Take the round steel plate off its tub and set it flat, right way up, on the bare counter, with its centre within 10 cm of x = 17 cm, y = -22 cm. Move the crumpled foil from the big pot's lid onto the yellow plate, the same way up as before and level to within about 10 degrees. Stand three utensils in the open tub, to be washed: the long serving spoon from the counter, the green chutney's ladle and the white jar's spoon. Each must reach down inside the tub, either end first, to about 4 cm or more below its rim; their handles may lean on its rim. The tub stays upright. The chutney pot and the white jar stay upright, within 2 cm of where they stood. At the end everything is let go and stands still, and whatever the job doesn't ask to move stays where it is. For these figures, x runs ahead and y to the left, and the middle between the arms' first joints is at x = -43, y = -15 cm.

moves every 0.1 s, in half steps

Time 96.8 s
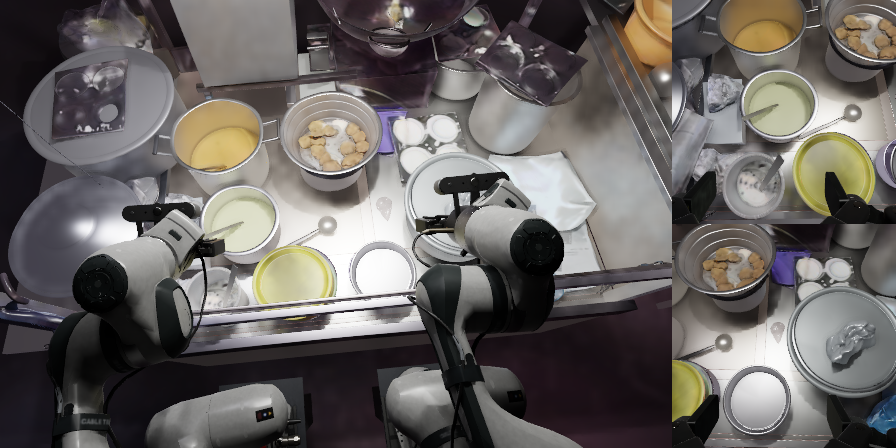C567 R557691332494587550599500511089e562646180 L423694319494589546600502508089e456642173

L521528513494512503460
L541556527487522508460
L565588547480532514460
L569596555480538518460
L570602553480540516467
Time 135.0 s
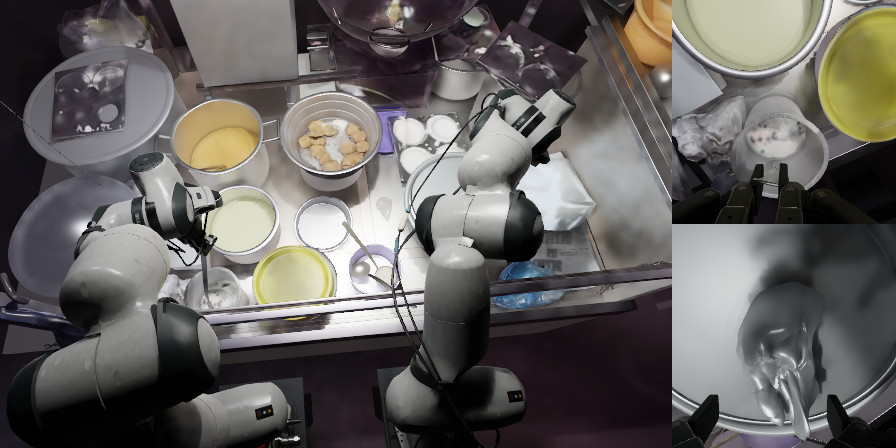C567 R607768388469593478559501420089e561660315 L405747333503598480595491470017e438619252

L502390533491460491490
L548412549488462496490
L578458554486474500490
L571488547488482502490
L533504522494490501490
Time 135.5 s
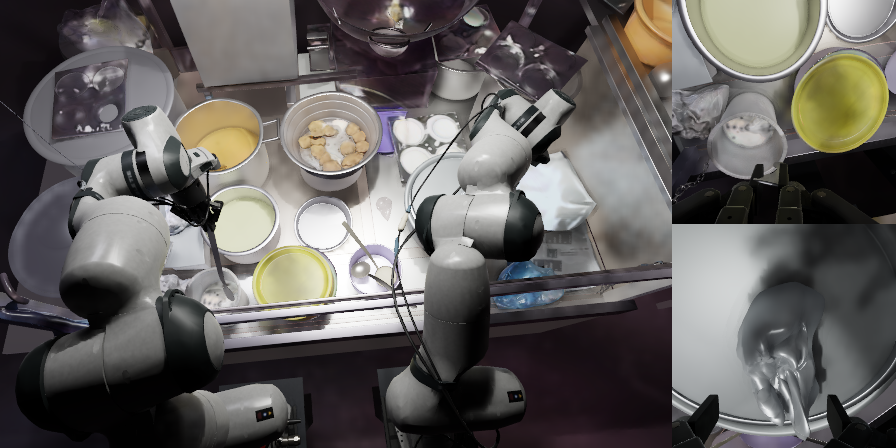C567 R607768388469593478559501420089e561660315 L415732342510596473599489495017e438620255

L509500509
L496496498
L499500496
hold
hold
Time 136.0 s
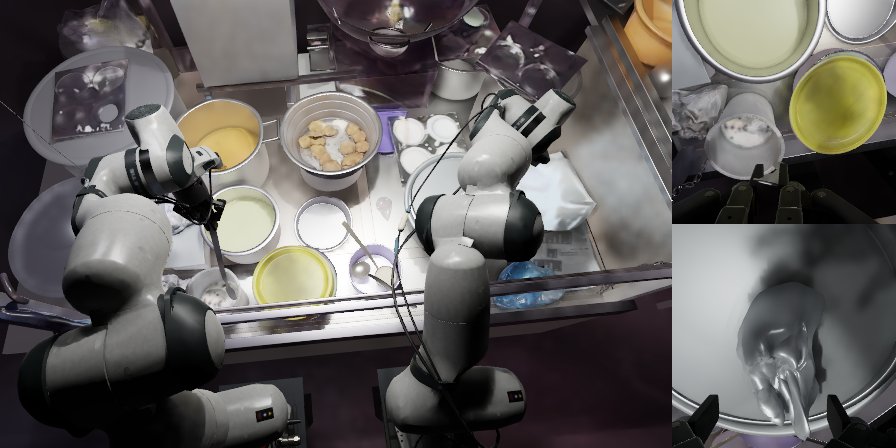C567 R607768388469593478559501420089e561660315 L417732343510596472599489496017e438620256

hold
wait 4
L534504518496492501490
L568508537490482503490
L606524554485474504490
L616536557483466504490
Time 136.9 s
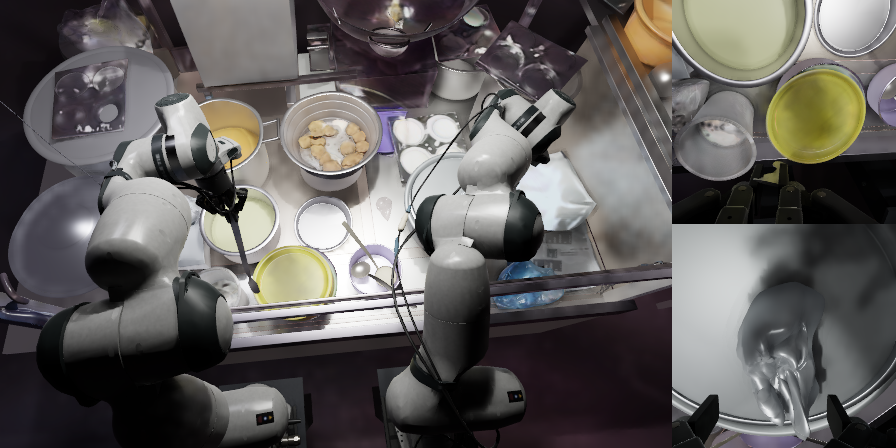C567 R607768388469593478559501420089e561660315 L433736351512594468599491513017e440623264

L616550551484466502490
L613554547484468500490
L611564545484468500490
L609570542484468500490
L604578538484468498490
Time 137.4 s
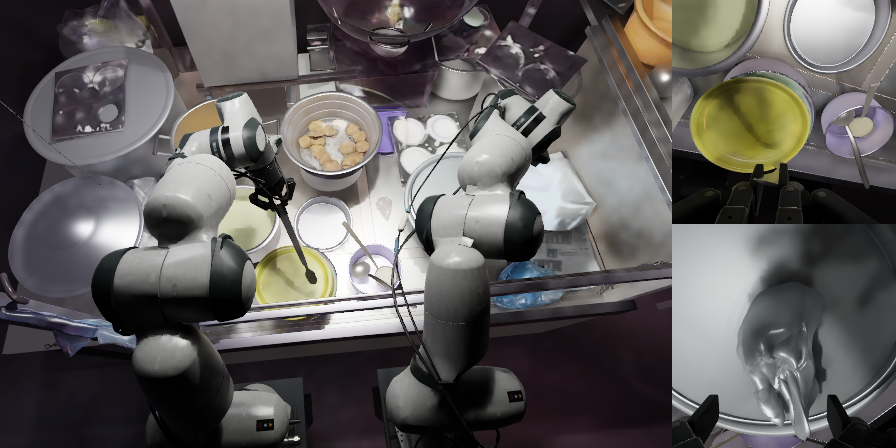C567 R607768388469593478559501420089e561660315 L463752362523588459590496543017e443635283

L603582531484468498490
L595592512486468496490
L593596498486468496490
L582604476489468494490
L573608465489472494490
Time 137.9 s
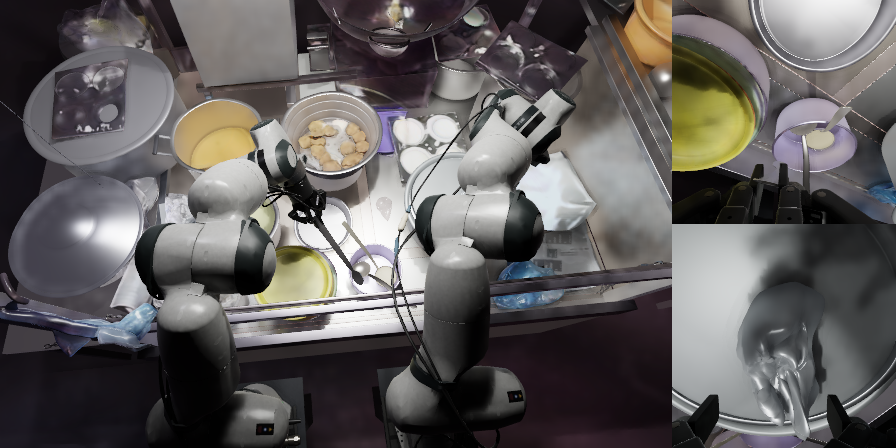C567 R607768388469593478559501420089e561660315 L486777361538582457574501567017e448648296

L549604468493480495490
L531596480497488496490
L510572497
L504552501
L503528504
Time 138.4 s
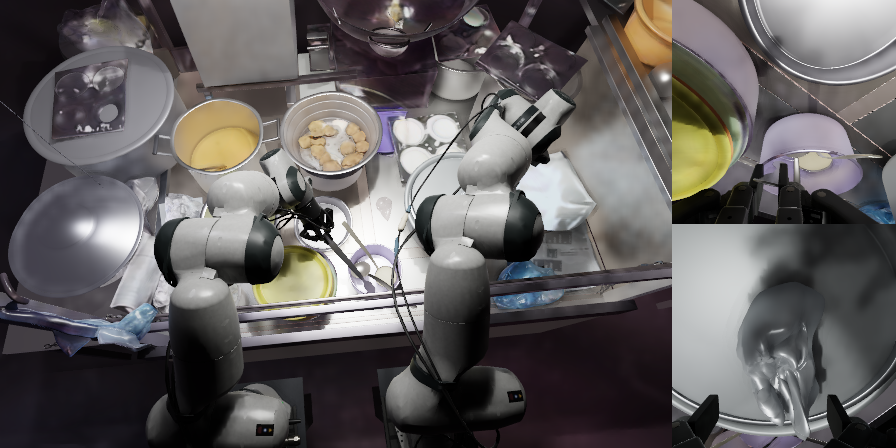C567 R607768388469593478559501420089e561660315 L492797357543580458569501573017e449657302

L504516502
L502508500
hold
hold
hold
R491532493 L502498502500500500517
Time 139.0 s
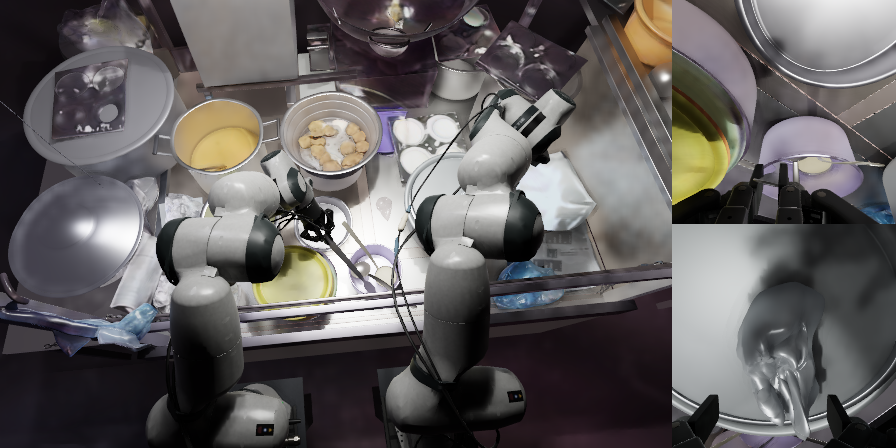C567 R607768388469592478559501419089e561661315 L492799358543580458569501573017e449658303

R482562486 L500498502500500500517
R474584483 L500494502500500500517
R474580485 L498492500500500500509
R479556489 L477460505502500502500
R485546490 L459430509503500504500
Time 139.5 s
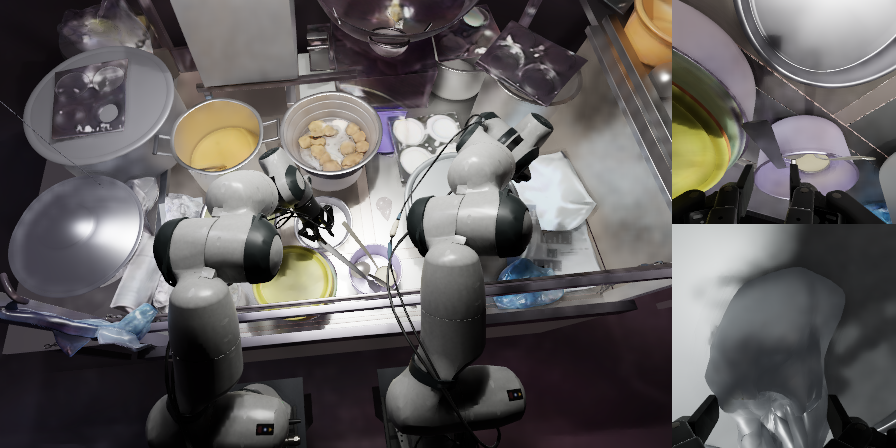C567 R602785384469592477559500420089e558664317 L491796359543580459569500573034e448657302

R492524497 L413416501509500511500
R496508501 L386428489514500518500
R499496504 L373446484516500520500
R500496502 L379444486518500520500
L378440490518500518500
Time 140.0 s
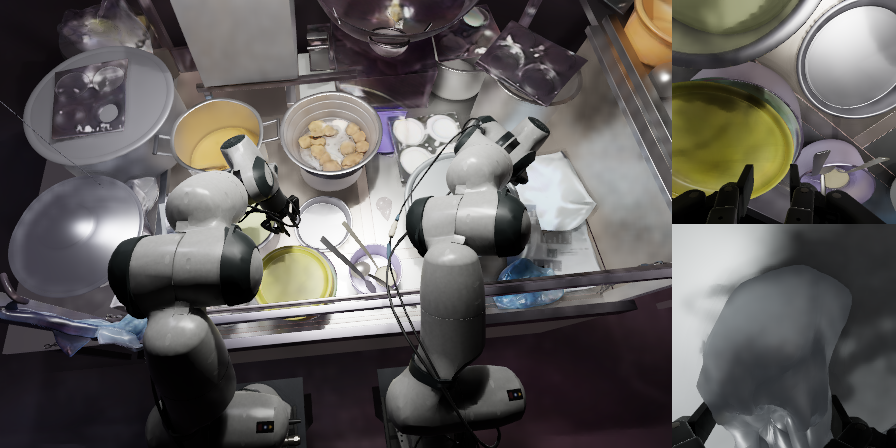C567 R601788383469593478559500420089e558664317 L461776359530591471568501573034e443638287

L378438488518502518500
L377438486516502518500
L378440490518500520500
L378442488518500520500
L377442486518500520500
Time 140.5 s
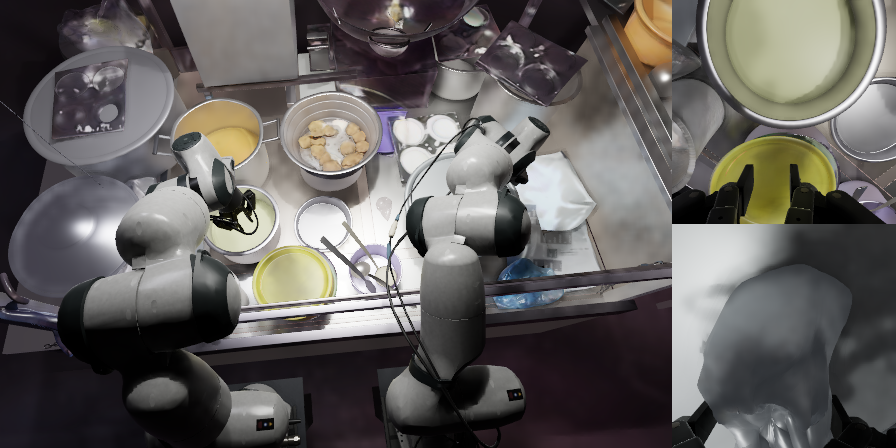C567 R601788383469593478559500420089e558664317 L428760357513598486568501573034e440626270

L381444487516500518500
L386446491516500518500
L409458490512500514500
L426466493511500511500
L464484495505502507500
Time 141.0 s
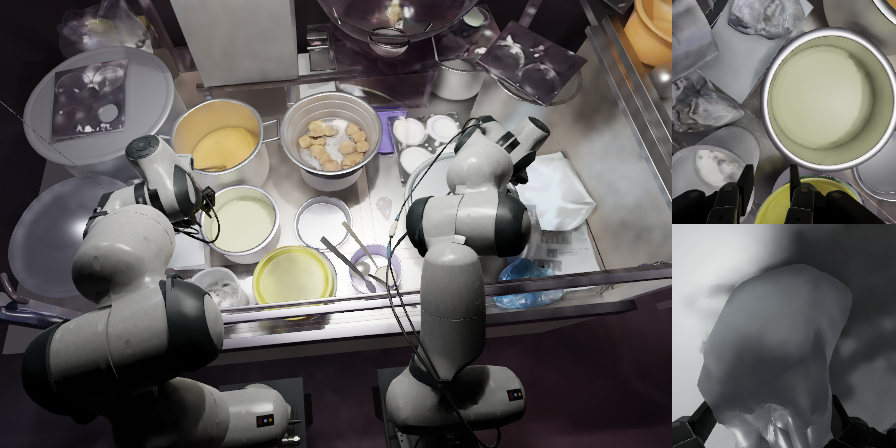C567 R601788383469593478559501420089e558664317 L403749356500600498568501573034e437621260

L490496497
L506502499
hold
hold
hold
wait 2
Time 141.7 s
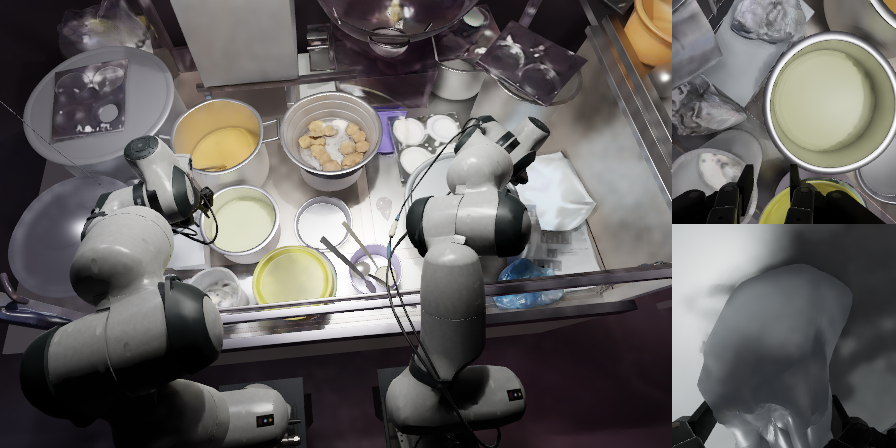C567 R601788383469593478559501419089e558664317 L403749356500600498569502573034e437621259

R498502500500500500460
R498502498500500500460
R498504498500500498460
R498504498500500498460
R496504498500500500460
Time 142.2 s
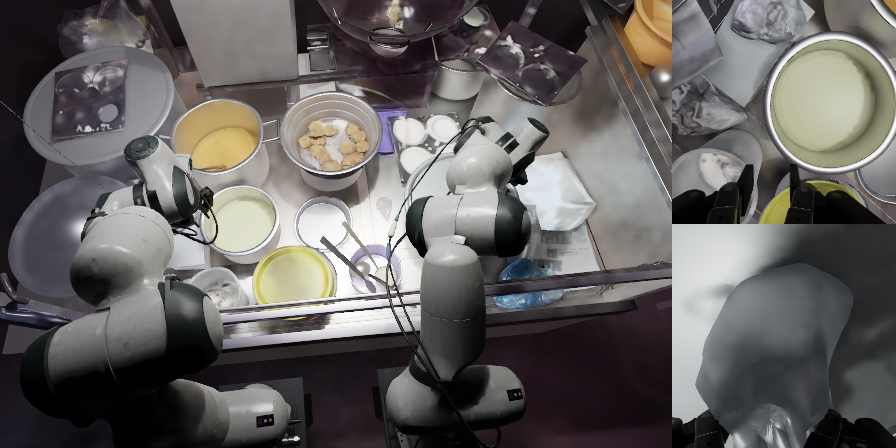C567 R600788383469593478559501419061e557663317 L403749356499600498569502573034e437621259

R496506498500500500460
R489488494500500500460
R479472491500500500460
R441462474
R410466460
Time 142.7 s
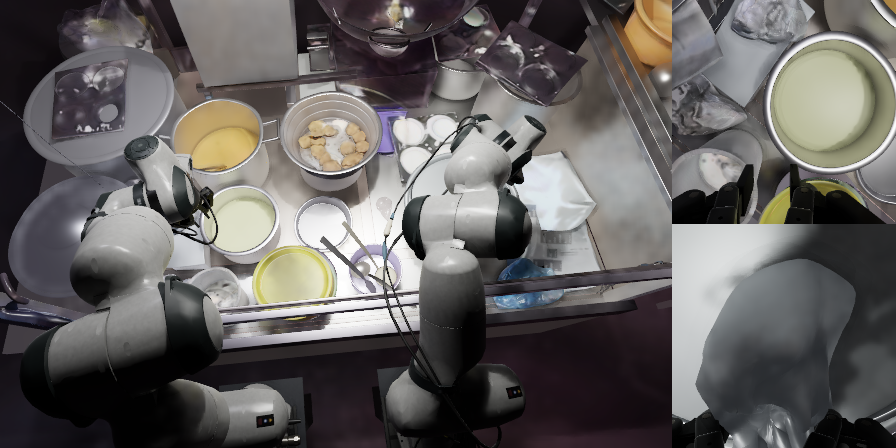C567 R592783380468592478559501419061e554657313 L403749356499600498569502573034e437621259

R392480448
R396486450499500496490
R421488459
R437492470
R472496484
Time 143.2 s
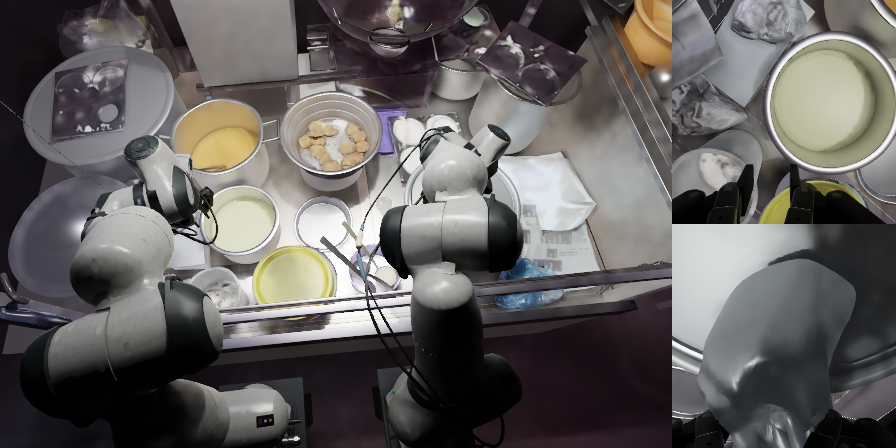C567 R570779371469592477559500419061e543644303 L403749356499600498569502573034e437621259

R495500493
R508500501
R506500501
hold
hold
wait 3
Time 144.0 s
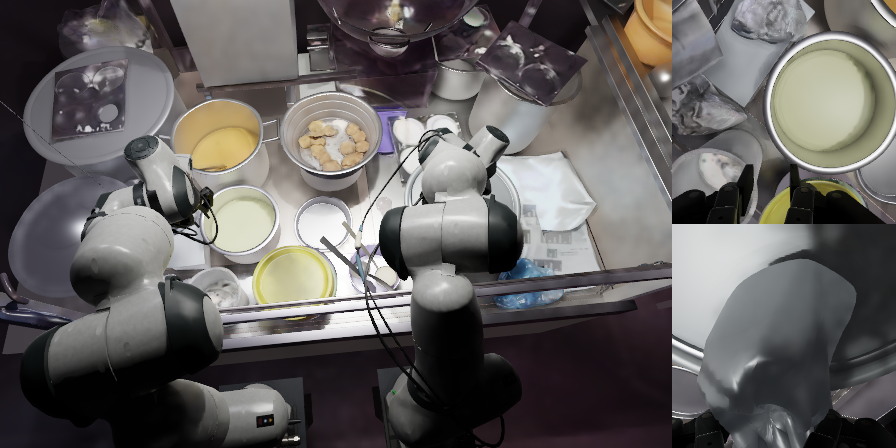C567 R569779370470593478559500419061e542643302 L403749356499600498569502573034e437621259

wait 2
R468498486
R435496473
R396498458
R385502453
R384508449
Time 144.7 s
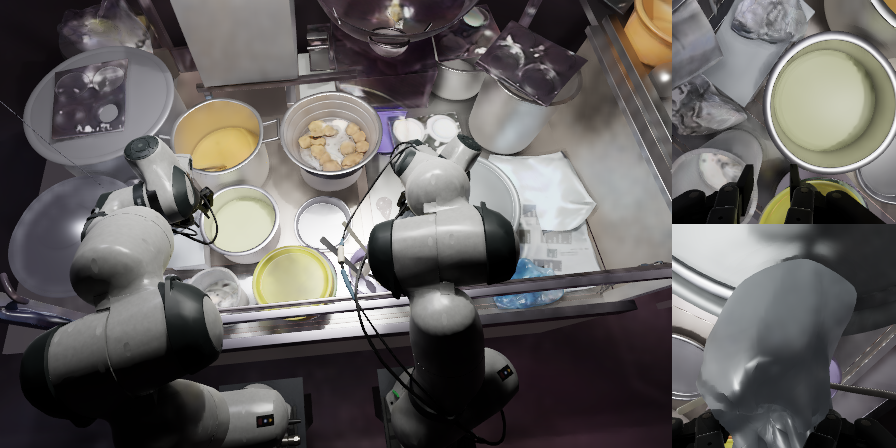C567 R548779361470592477560499420061e537637295 L403749355499600498569502573034e437621259

R385510451
R387512453
R385516451
R385518453
R385520453
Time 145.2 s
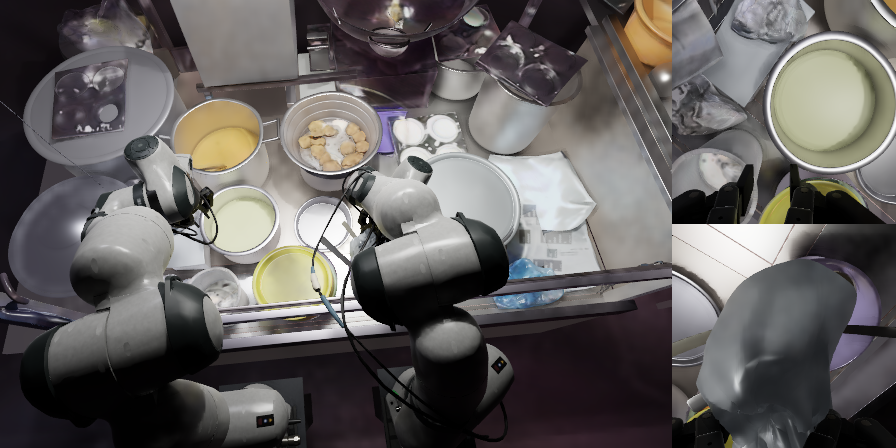C567 R521783350470592477560499420061e531633286 L403749355499600498569502573034e437621259

R387522453500502500490
R387522453
R387524455500502502490
R387524455
R389526455
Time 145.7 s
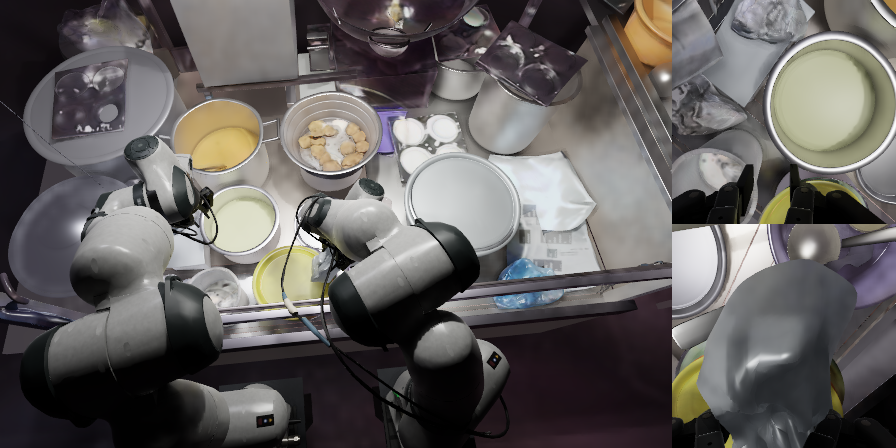C567 R488789336469592476559499420061e521634282 L403749355499600498569502573034e437621259

R387524457500502502490
R385524457
R390526460
R406528466500502502490
R419530469
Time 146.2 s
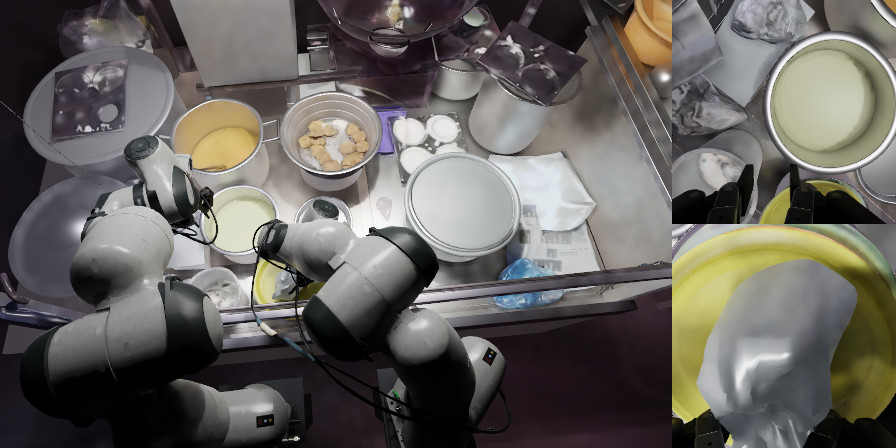C567 R461796324468591475559499420061e511640281 L403749355499600498569502573034e437621259

R455536486
R476536495
R492528501
R496516501
R498504504
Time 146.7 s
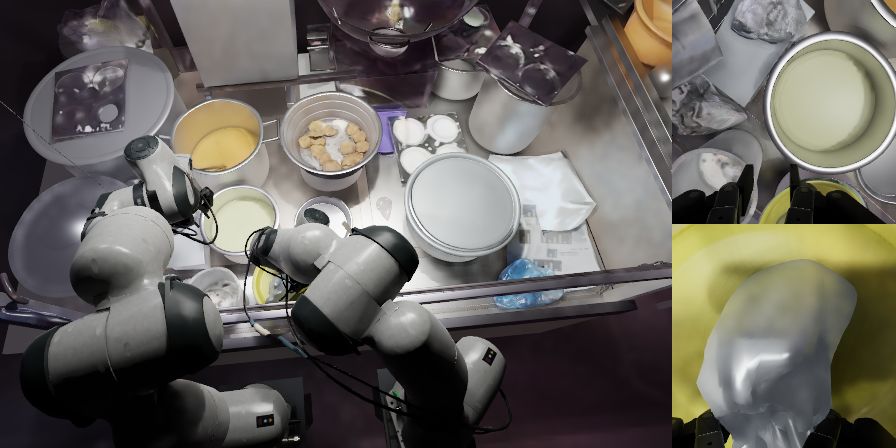C567 R456803323468591475559498419061e506645283 L403749355499600498569502573034e437621259

hold
hold
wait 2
R500498500500500500519
R500498500500500500519
R502494502500500500519
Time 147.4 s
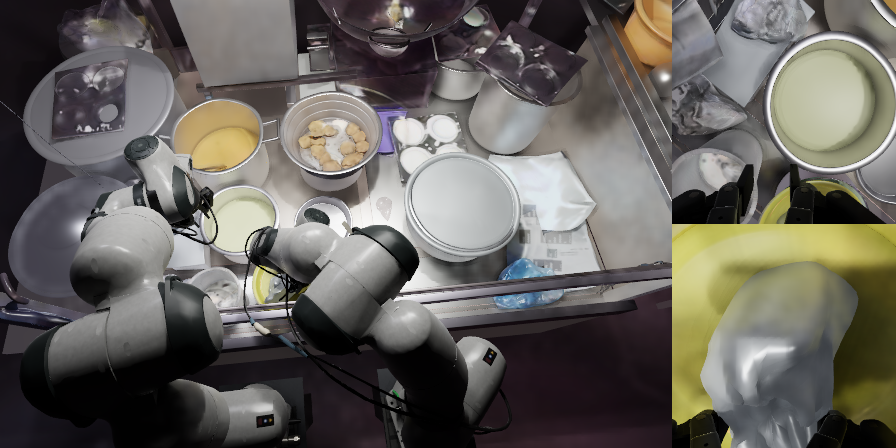C567 R456803323467591475559499419067e507645283 L403749355499600498569502573034e437621259

R504490502500500500512
R515456510
R524422517
R510384519
R492376515
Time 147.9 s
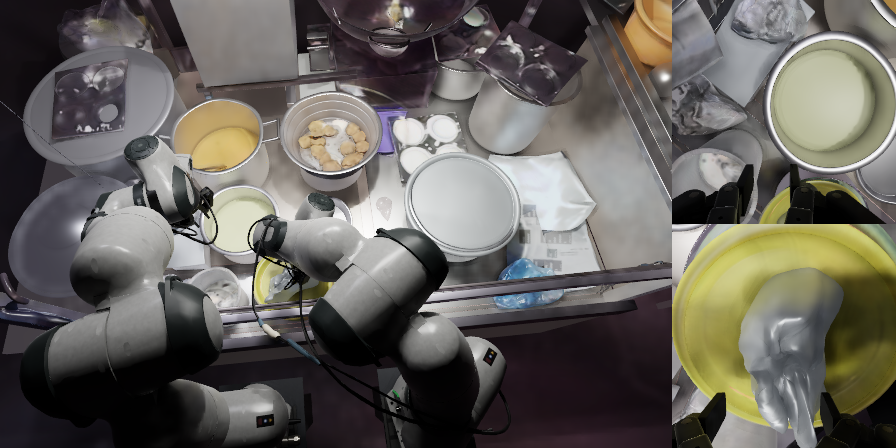C567 R458788327466591476559500419080e514636279 L403749355499600498569502573034e437621259

R483400508
R489422505
R502464502
R504490501
R504508497
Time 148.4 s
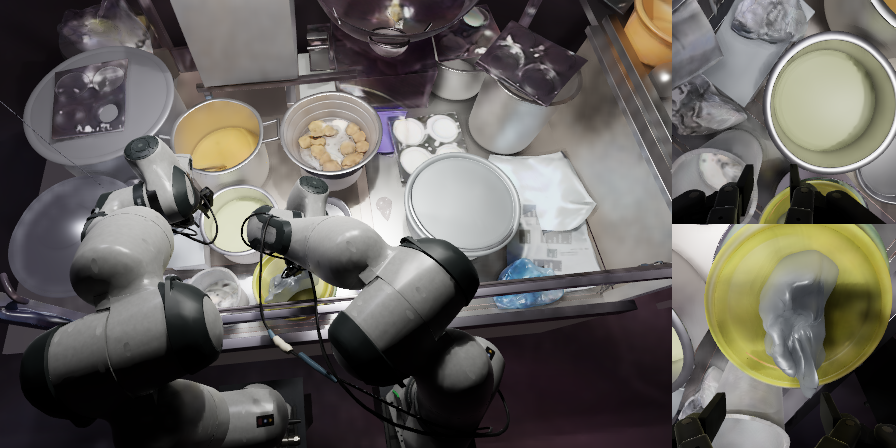C567 R455771329467591475559499419080e521629272 L403749355499600498569502573034e437621259

R502506498
hold
hold
hold
hold
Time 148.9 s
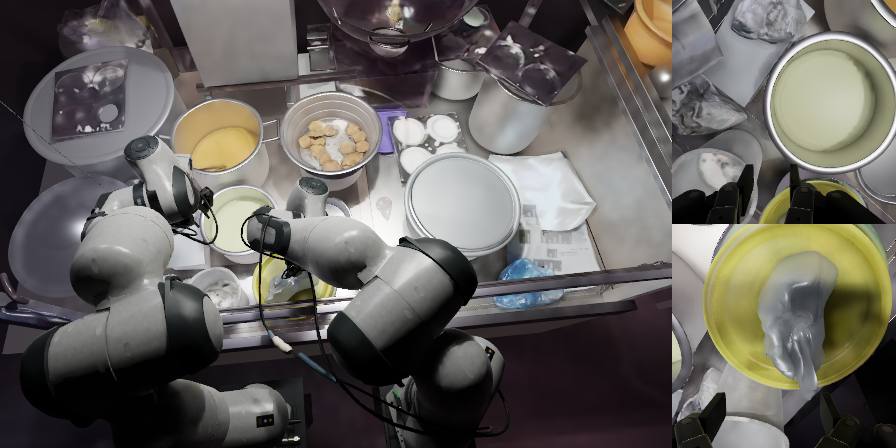C567 R456771329467591475559499419080e521629272 L403749355499600498569502573034e437621259

hold
hold
hold
hold
hold
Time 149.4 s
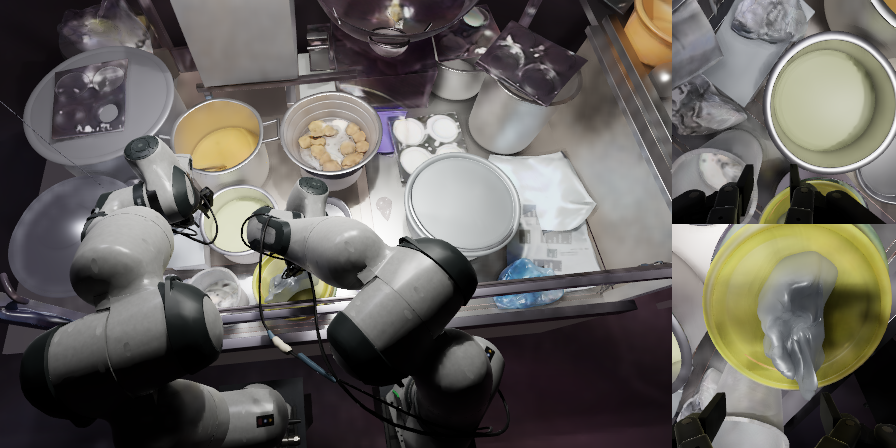C567 R456771329467591475559499419080e521629272 L403749355499600498569502573034e437621259

hold
hold
hold
hold
hold
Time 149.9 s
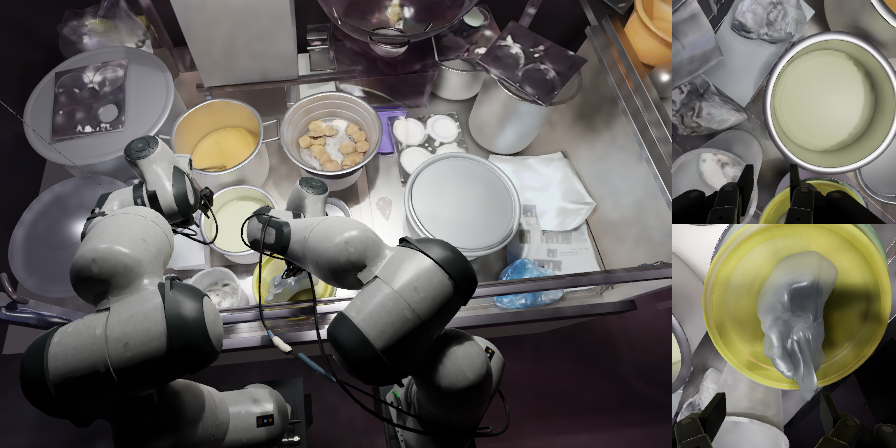C567 R456771329467591475559499419080e521629272 L403749355499600498569502573034e437621259

done
